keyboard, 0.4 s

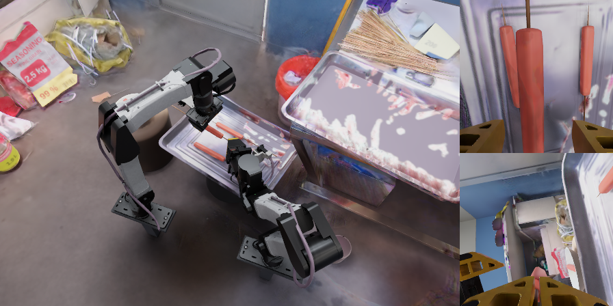R 1 810 586, -29 10 95, -13 98 -14, 1. L -78 765 639, 0 97 24, 61 -19 77, 41. Camera 1208, 0 83 56, 100 0 0

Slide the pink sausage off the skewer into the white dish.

R> x1 L> f35 w1 j1 x7
